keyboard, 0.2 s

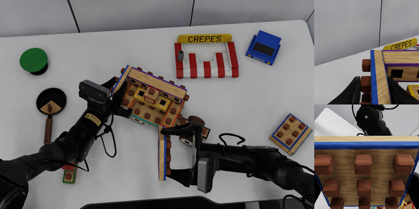R 20 740 205, -97 17 15, 1 -63 77, 95. L -102 784 404, 41 25 88, 91 0 -43, 27. Camera 940, 0 92 40, 100 0 0

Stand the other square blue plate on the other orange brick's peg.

R> d11 f14 w20 k7 e4 x41 L> x26
